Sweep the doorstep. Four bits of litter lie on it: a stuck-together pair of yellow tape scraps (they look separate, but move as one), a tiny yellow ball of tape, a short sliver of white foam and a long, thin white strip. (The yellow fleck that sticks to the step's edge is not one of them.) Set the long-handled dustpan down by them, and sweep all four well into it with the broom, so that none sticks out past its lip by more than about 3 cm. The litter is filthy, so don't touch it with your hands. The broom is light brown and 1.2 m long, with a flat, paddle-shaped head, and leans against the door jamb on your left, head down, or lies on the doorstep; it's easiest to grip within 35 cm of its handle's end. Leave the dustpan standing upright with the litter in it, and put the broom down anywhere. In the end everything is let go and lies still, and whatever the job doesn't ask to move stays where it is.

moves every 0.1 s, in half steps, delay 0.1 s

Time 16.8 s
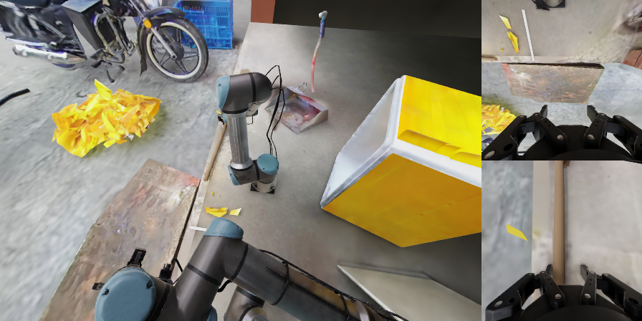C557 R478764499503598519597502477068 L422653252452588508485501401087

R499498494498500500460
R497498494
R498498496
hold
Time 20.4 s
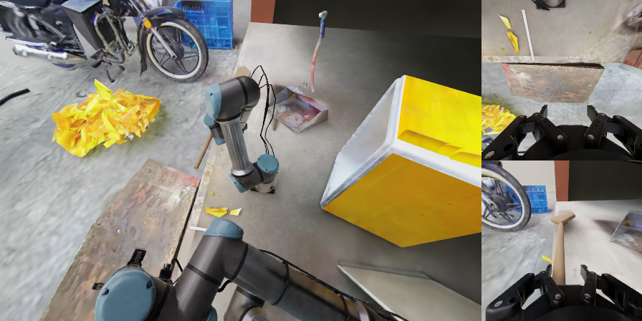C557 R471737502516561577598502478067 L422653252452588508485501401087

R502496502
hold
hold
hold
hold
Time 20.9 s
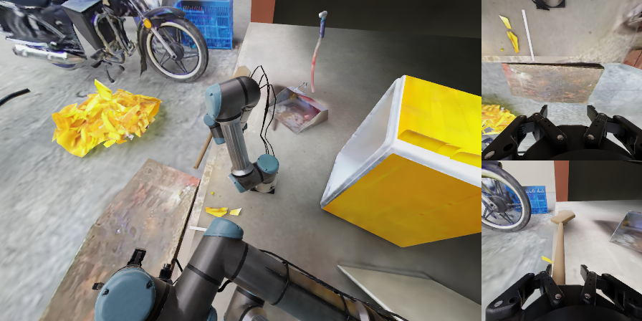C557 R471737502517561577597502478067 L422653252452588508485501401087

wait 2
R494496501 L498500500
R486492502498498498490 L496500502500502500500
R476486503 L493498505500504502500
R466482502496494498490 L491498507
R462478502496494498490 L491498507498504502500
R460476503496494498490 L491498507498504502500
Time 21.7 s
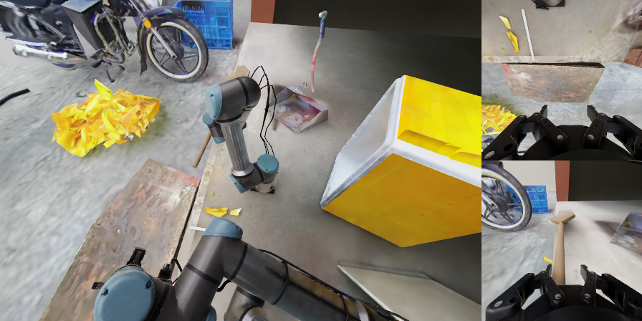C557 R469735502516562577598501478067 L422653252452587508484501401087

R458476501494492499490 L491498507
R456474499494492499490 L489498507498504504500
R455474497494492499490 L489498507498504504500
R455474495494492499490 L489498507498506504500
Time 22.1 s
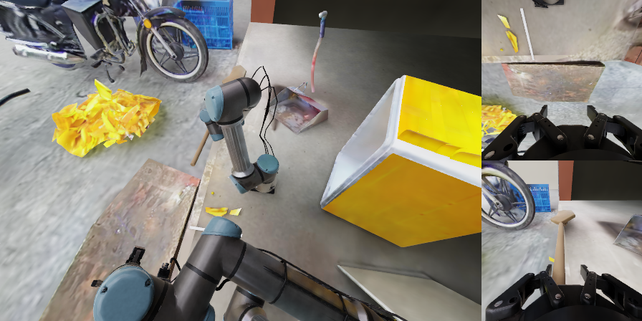C557 R464732503515563576598500481067 L421652253451587508482500402087

R455474495494492499490 L489500507498506502500
R455474495494494499490 L489500509498506502500
R459476497494494499490 L491500507
R459476495494494501490 L491500509498504502500
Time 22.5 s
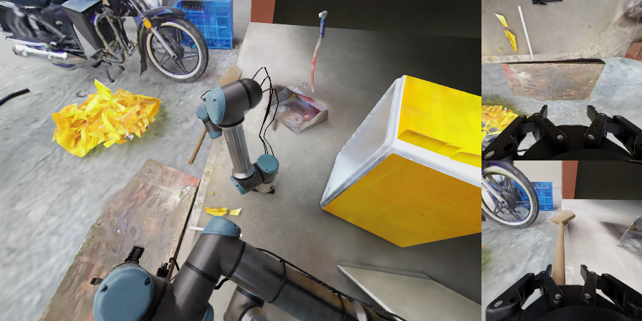C557 R459729502513565575599499484067 L420652254450586509480499402087

R459476493494494501490 L491500509498504502500
R459474491494494501490 L489500509498504504500
R456474489494494501490 L489500509498506504500
R456474489494494501490 L489500509498506504500
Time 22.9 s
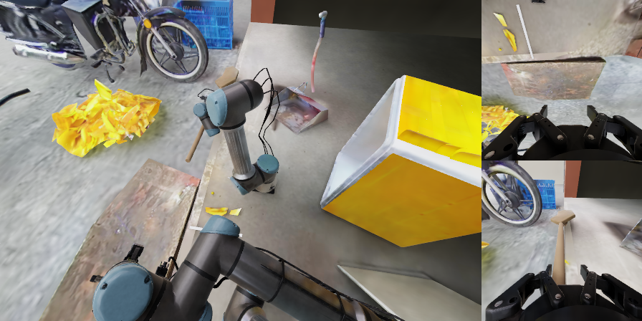C557 R454726502511567574599498486067 L419652255450586509479498402087

R456474487494494501490 L489500509498506504500
R456474487494494501490 L489500509498506504500
R456474487494494501490 L489500509498504502500
R456474487494494503490 L489500509498504502500
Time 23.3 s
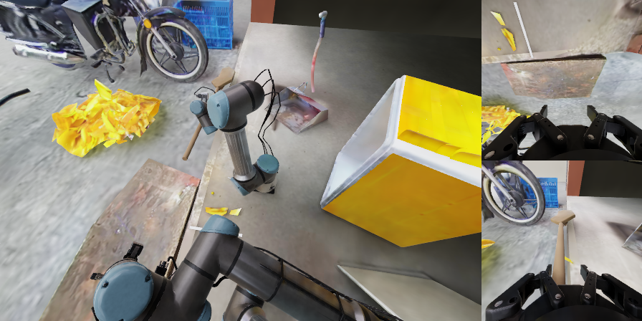C557 R450723500510569572599498488067 L417652256448585510476497403087

R458474485492494503490 L487498510496504502500
R458474483492494503490 L487498512496506504500
R458474483492494503490 L487498512496506504500
R458474481492494503490 L487496512498506504500
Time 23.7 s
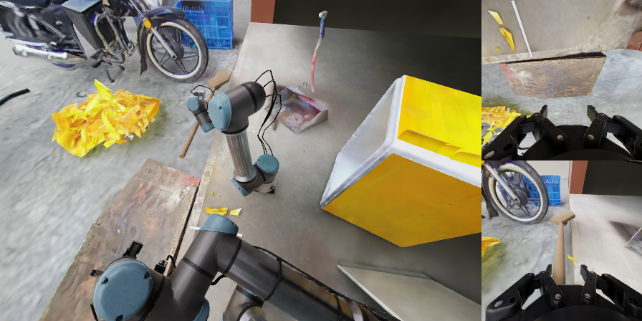C557 R445720499508571570600499490067 L416652257448585510475496403087

R458474481492494503490 L489498511498506504500
R458474481492496503490 L489500511498506504500
R460474480492496503490 L489500511498506504500
R460474480492496503490 L489500511498506504500
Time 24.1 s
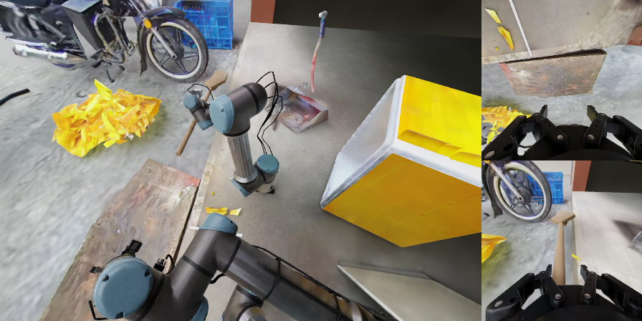C557 R440717497505573568600500492067 L415651258446584511472495404087

R461474478493496505490 L487500510498506504500
R461474478493496505490 L487500510498506504500
R461474476493496505490 L487500512498506502500
R461474476493496505490 L489498511496504502500
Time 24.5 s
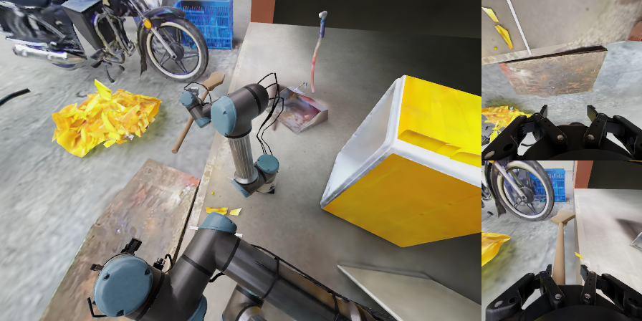C557 R436714495503575566600501494067 L413651259445583512470494405087

R461474474493498505490 L489498511496504502500
R461472474493498505490 L489498511496504504500
R461474476493498505490 L489496511498506504500
R463472474491498505490 L489496511498506504500
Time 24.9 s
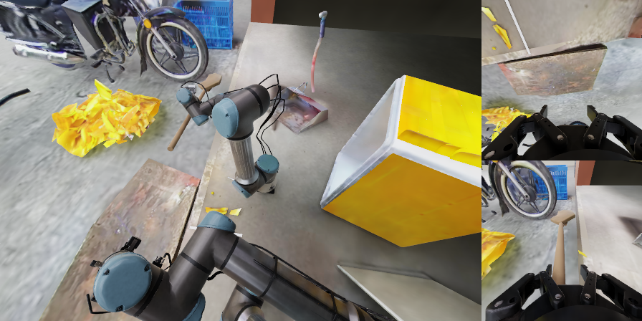C557 R431710492501577564600503495067 L412651261444582512468492405087

R463474474491498507490 L489498511498506504500
R465472472491498507490 L489500511498506504500
R465472472491500507490 L489500511498506504500
R465472472491500507490 L489500511498506504500
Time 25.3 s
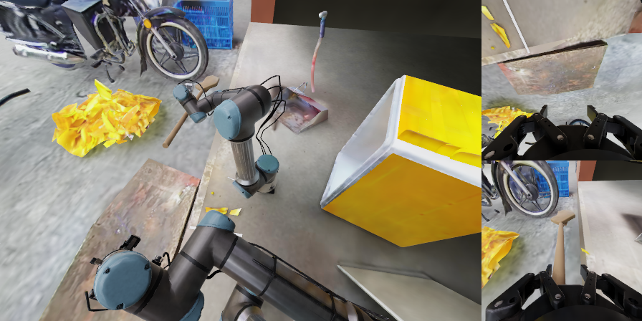C557 R427707489499579561600505495067 L411650262443581513466491406087

R465472472491500507490 L489500511498506504500
R465472472491500507490 L489500511498506504500
R465474472493500507490 L489498511496506504500
R467472472493500507490 L489498511496504504500
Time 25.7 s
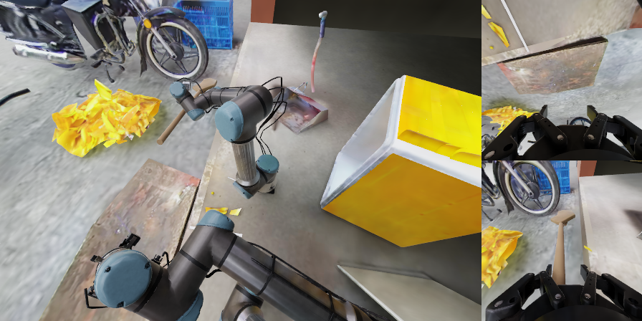C557 R423704486497581558600508494067 L410650263442580514464490407087

R467472472493500507490 L489498511496504504500
R468472469491502507490 L489500511498504504500
R468470469491502509490 L489500511498506504500
R468470469491502509490 L489500511498506502500
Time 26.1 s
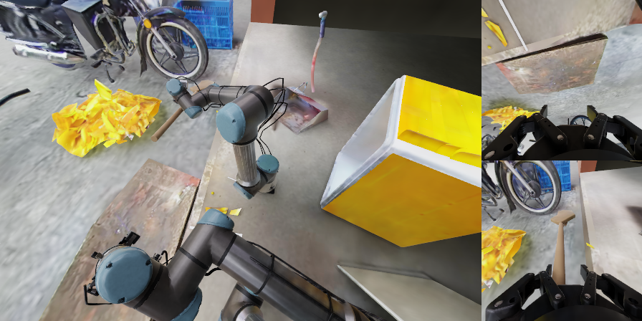C557 R420701483495583556599510494067 L409650264441579514463488408087

R468470469491502509490 L489500513498506502500
R468470469491502509490 L489498513498506502500
R468472469491502509490 L489498513498506504500
R468470469491504509490 L489496513498506504500
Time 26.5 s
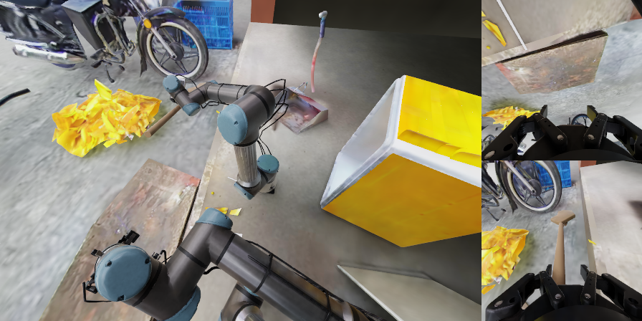C557 R416697479492585552599514492067 L407650266440579515461487409087

R470470469491504509490 L489496513498506504500
R470468469489506509490 L489498511496504504500
R472468469489506509490 L489500511496504504500
R472468469489506509490 L489500511496504504500
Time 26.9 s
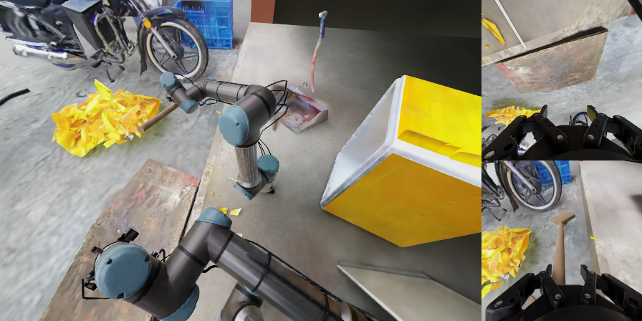C557 R412693476490586549598517489067 L406649267439578516459486410087

R472468469491506509490 L489500511496506504500
R472468469491506509490 L489498513498506504500
R472468469491504509490 L489498513498506504500
R472466469491506509490 L491498513498506504500
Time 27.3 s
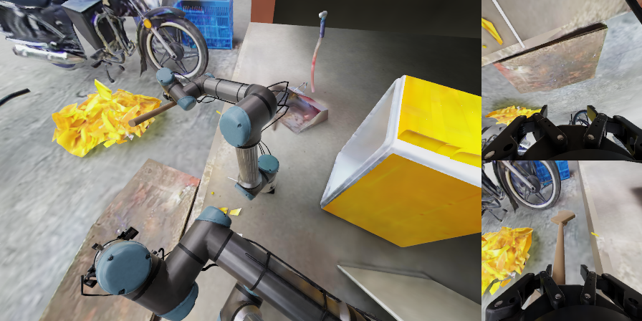C557 R409689473488588546597520486067 L405649269438577516457484411087

R474466469489506511490 L491498513498506504500
R474466469489508511490 L491500513498506504500
R474464469489508511490 L491500511498504504500
R474464469489508511490 L489500511496504504500
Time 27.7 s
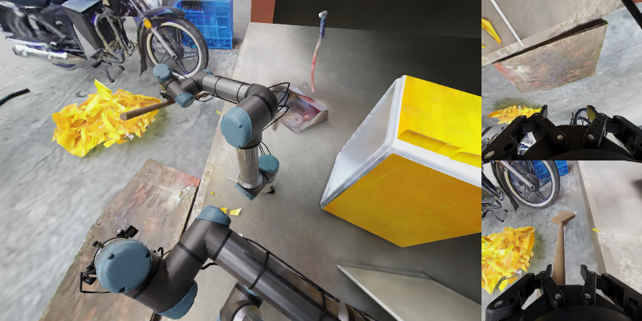C557 R407686470486589543596523483067 L404648270437576517456483412087

R476464469491508511490 L489500511496504504500
R476464470491508511490 L489498513496506504500
R476464470491508509490 L491498513498506504500
R476464470489508509490 L491498513498506504500
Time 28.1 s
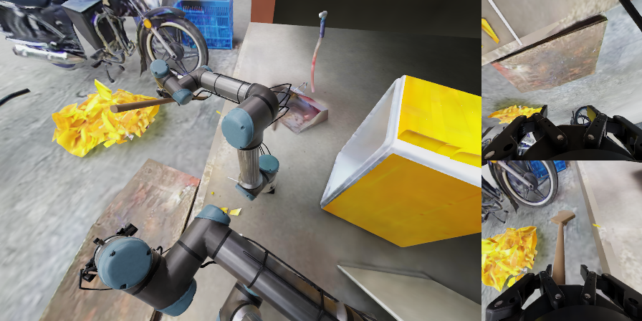C557 R404681466483590540594527478067 L403648271436575517454481413087

R478464470489510509490 L491498513498506504500
R478462470489510511490 L491500513498506504500
R478462470489510511490 L489500513496506504500
R478462470489510511490 L489500513496506504500
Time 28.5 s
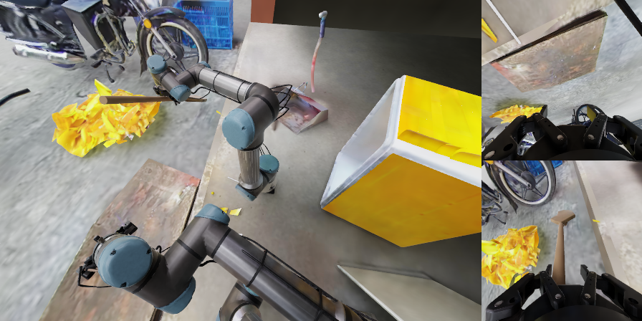C557 R401677463481591537591530473067 L402648273435574518453479414087

R478462470489510511490 L489498513496506504500
R479462472489510511490 L489498513496504504500
R483466476491510509490 L491498511
R483466476491510509490 L491498513498504504500
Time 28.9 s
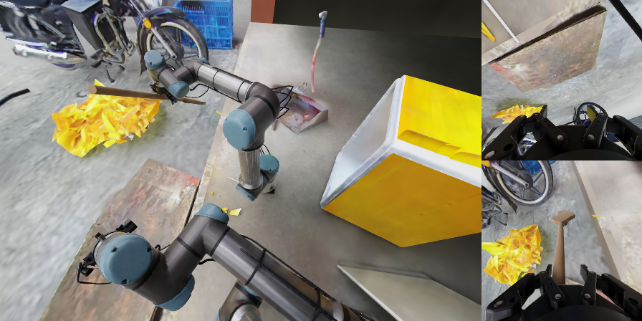C557 R399672460478592534589533467067 L400647274434573519451477416087

R483464476491510509490 L491500513498504504500
R483462474491512509490 L491498513498506504500
R483460474491512511490 L491498513498506504500
R483460472489512511490 L492498515496506504500
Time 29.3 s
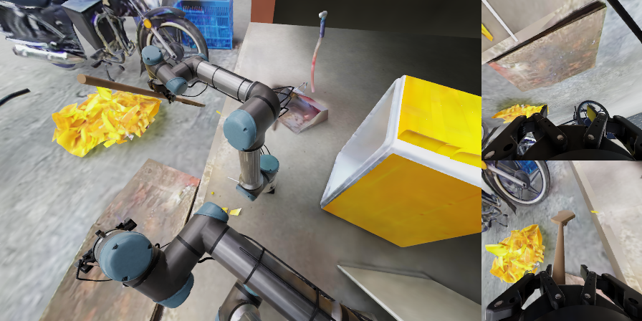C557 R397668458477592532586535463067 L400647276433572519450476416087

R483460472489512511490 L492498515496506504500
R483462474489512511490 L492500515496506504500
R485460474489512511490 L490500515496506504500
R485460474489514511490 L490498515496506504500
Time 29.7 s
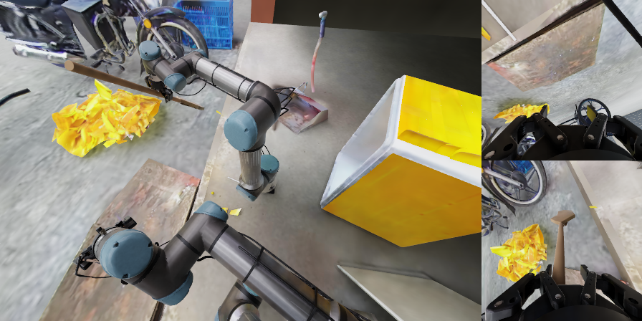C557 R395663454474592529582537456067 L398647277432571520449474418087

R485458474489514511490 L490498515498506504500
R487458473489514509490 L490498515499506506500
R487456473489514509490 L490498515499506506500
R487456473489514509490 L490498515497506506500
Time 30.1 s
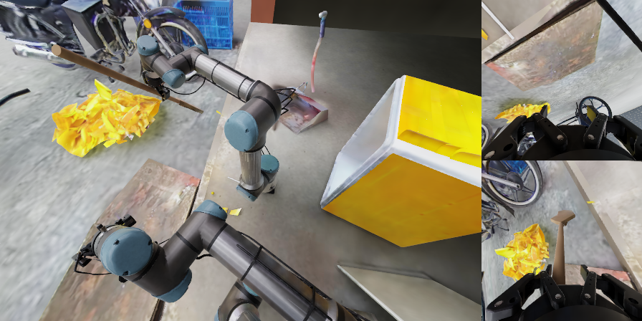C557 R394658452471592527577539450067 L397646279431569521447472420087

R487462477491512509490 L492498515496506504500
R487462477491512509490 L492498515496506504500
R489462477491514509490 L492498515496506504500
R489460477489514511490 L492498515496506504500
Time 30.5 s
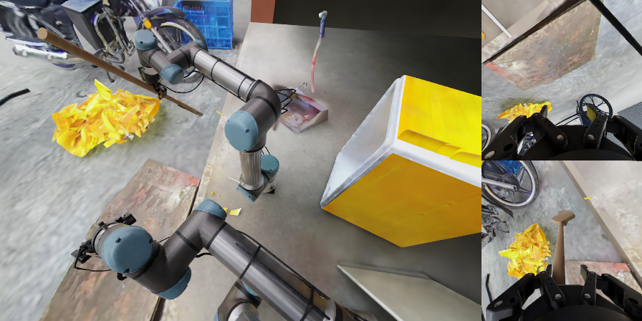C557 R392653449469592525573539444067 L396646281430568522446470421087

R489458477489516511490 L492498515497506506500
R489456475489516511490 L492498517497506506500
R489456475489516511490 L490498517497506506500
R490464479491512509490 L491498513498504504500
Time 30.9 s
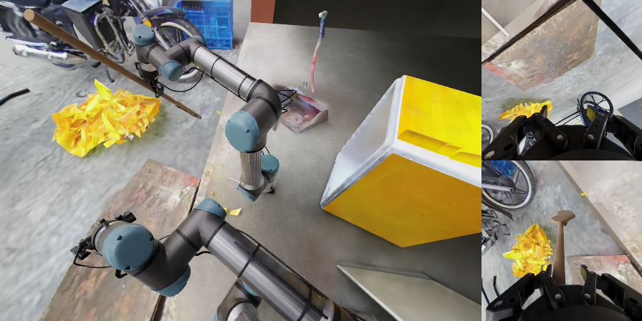C557 R391649447467592523568540438067 L395646283429567523445468423087

R492464479491512509490 L491498513498504504500
R492464481489512509490 L492498515498504504500
R492460479489514509490 L492498515496506504500
R491458477487516510490 L492498517497506506500
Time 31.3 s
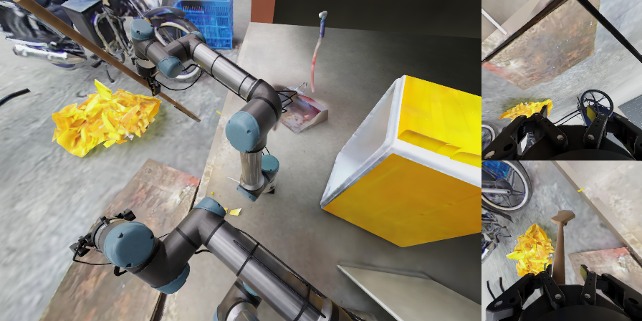C557 R390644445465591522562540433067 L394645284428566524444467424087

R493456477487516510490 L492498517497506506500
R493458477489516509490 L492498517497506506500
R493458477489516509490 L492498517497506506500
R494456479489516509490 L490498517497506506500
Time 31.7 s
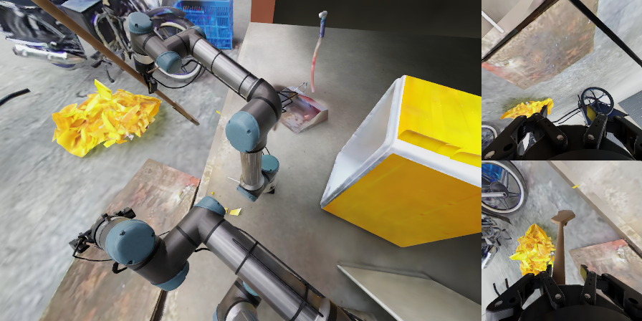C557 R390639442462591520555539426067 L393645286427564525443464426087

R494456479487518510490 L490498519497506506500
R493454477487518512490 L490498519497506506500
R493454477487518512490 L490496519497506506500
R496460478489516509490 L492498517497506506500
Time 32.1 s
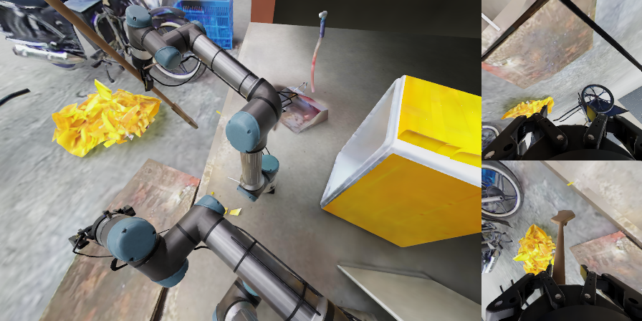C557 R389633440460590518548537420067 L392644289426562526442462428087

R496458478487516510490 L492496517497506506500
R497458478487516510490 L492498517497506506500
R497456478487518510490 L492498519497506506500
R497456478487518510490 L492498519497508506500
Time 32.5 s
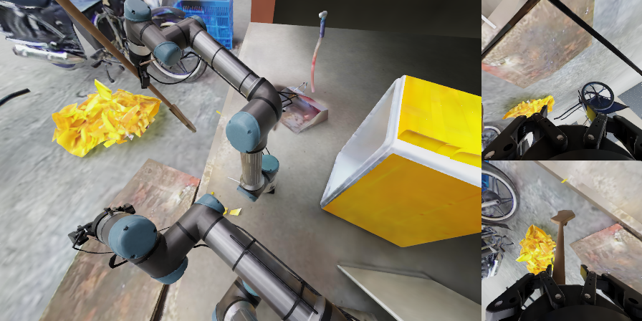C557 R389628438458589517540535415067 L391644291425561527441459430087

R497454478487520510490 L492496521497508506500
R498462482489516507490 L494498517497506506500
R498462480489516507490 L494498519497506506500
R500462480487516508490 L492498519497506506500
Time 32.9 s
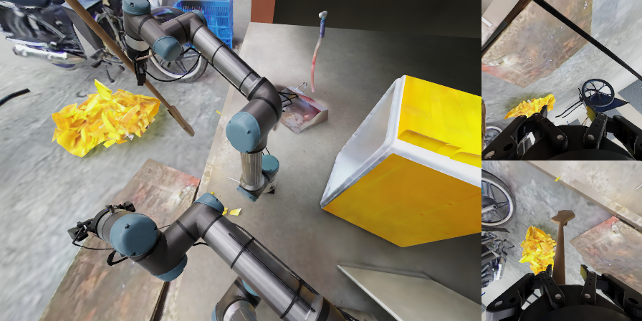C557 R389623436456588516532532411067 L390643293424559529441457432087

R500462480487518510490 L492496519497506506500
R500460480485520510490 L492496521497506506500
R500460480485520510490 L492496521497506506500
R500456480485520510490 L492496521497506508500
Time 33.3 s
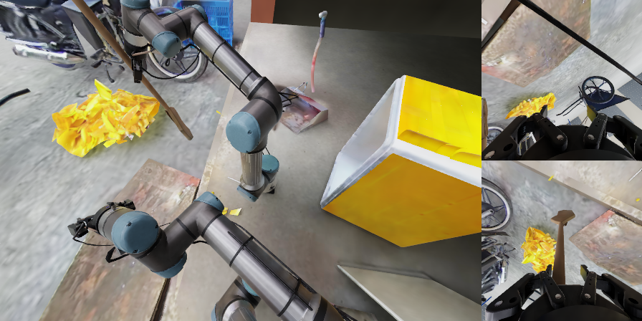C557 R389618434454587515524528407067 L389643295424557530440454434087

R501454478483522510490 L492496521497508508500
R501454478483522510490 L491496523497508508500
R503454477483522510490 L491496523495508509500
R502460482485520508490 L492498521497506506500
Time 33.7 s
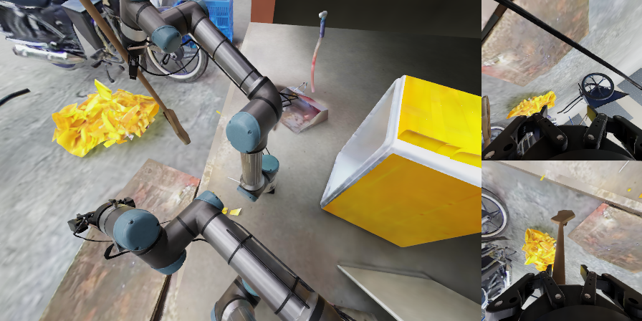C557 R389613432452586514515524404067 L389642297423555531440452436087

R504462481485520508490 L493498523495506509500
R504460481483522508490 L493496523495506509500
R504460481483524508490 L493496525495508509500
R504460479481524510490 L493496525495508509500
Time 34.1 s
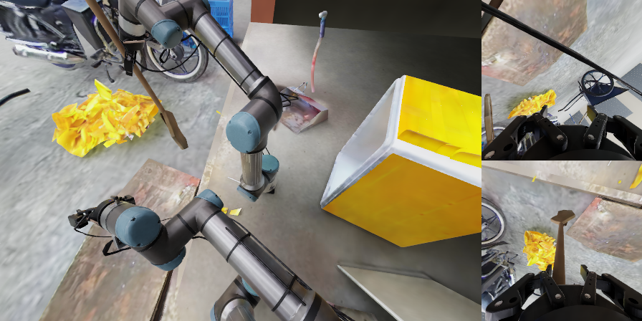C557 R390608430450585513506518402067 L388642300422553532440449439087

R502468484485520508490 L494496521497506506500
R504468483485520508490 L494496521497506508500
R506466483483522508490 L495496523497506508500
R508462481481524508490 L493496525495508511500
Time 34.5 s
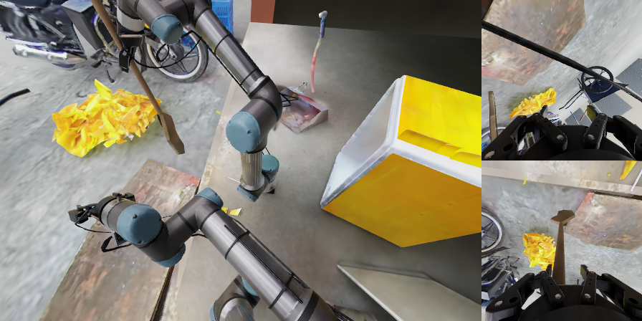C557 R390603427448584512495511401067 L387641303421551534440445442087

R508462481481524508490 L493496525495508509500
R508460479479526508490 L493496527495508511500
R510460479477528509490 L493494529495508511500
R510460479477532509490 L492494533495510513500
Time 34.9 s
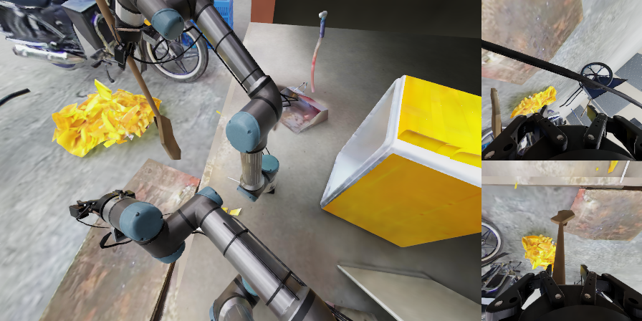C557 R391598425446583511484503401067 L386640306420548536440442445087

R508470483481526506490 L493496527495508511500
R508470483479528506490 L493496529495508511500
R510468481475530507490 L493494531495508513500
R508470481475530507490 L493494531495508513500
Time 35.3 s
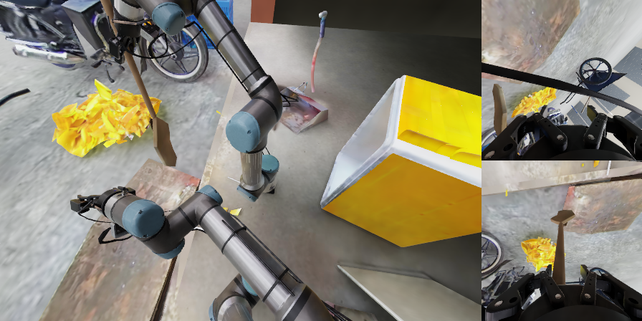C557 R393594423444582510472493404067 L385639309419545538441438448087

R510470479471534507490 L494492537494510515500
R512472479466538506490 L495492541494510515500
R510478481472532505490 L496494535493510513500
R510482481468536504490 L496494537494510515500
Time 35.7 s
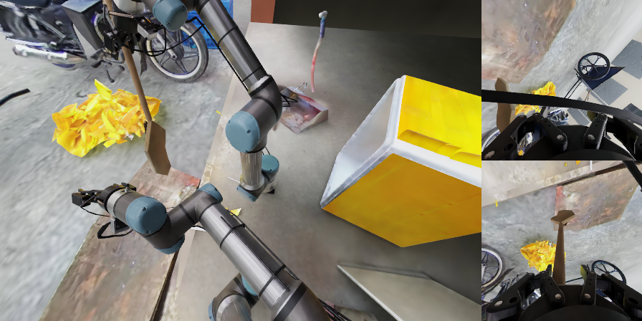C557 R394590421443582509459482410067 L384638314418541540443434451087

R510484481468538504490 L494492539494510515500
R508488485472532503490 L496494535493508513500
R508492483468534502490 L496494537494510515500
R508496483466536500490 L497492541494510517500
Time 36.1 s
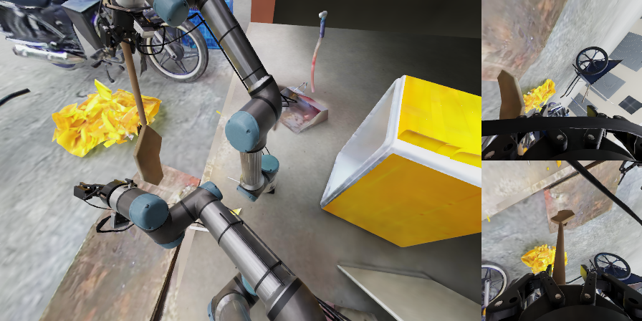C557 R396588419443582507448472419067 L384637317417538542445430455087

R506498485470530499490 L498494534496508515500
R506504485468534500490 L498494536494508515500
R506508485466536498490 L499494540494508517500
R505510487470530497490 L498494534494508515500
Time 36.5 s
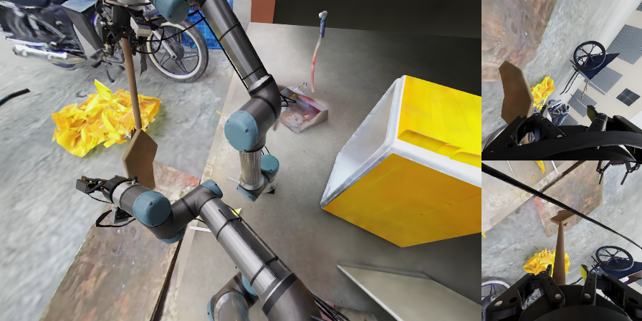C557 R397587417444583505437461433067 L384636322417533544448425459087

R505514487467532496490 L498494536494508515500
R503520488463534494490 L499494540494508517500
R501520490469530495490 L500496534496508515500
R501526488465532494490 L500494536494508515500
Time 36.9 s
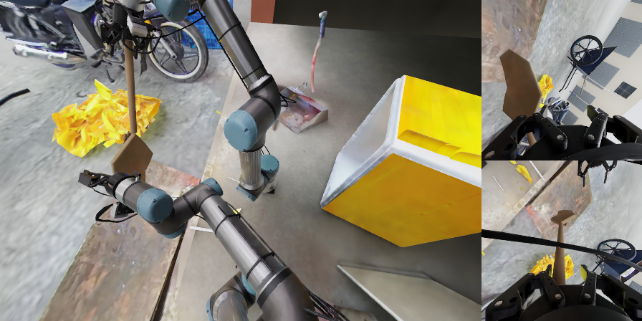C557 R398588415445584501428454448067 L383635327416529546452420463087

R501532488463534492490 L501494540494508517500
R501530490469528493490 L500496534496506515500
R501536488467528492490 L500494536496508515500
R499540488465528490490 L502494536494508517500
